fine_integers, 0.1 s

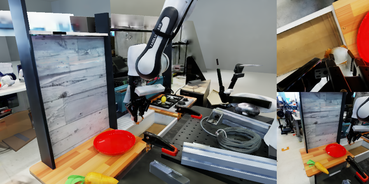R 545 -87 77, -2 1 -100, 33 94 1, 26. Camera 107 522 440, 56 -78 -29, -81 -58 0
54516,-8712,7684,-5268,-30748,-159,2559

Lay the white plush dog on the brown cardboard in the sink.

54042,-12756,7962,-5046,-30965,-62,0
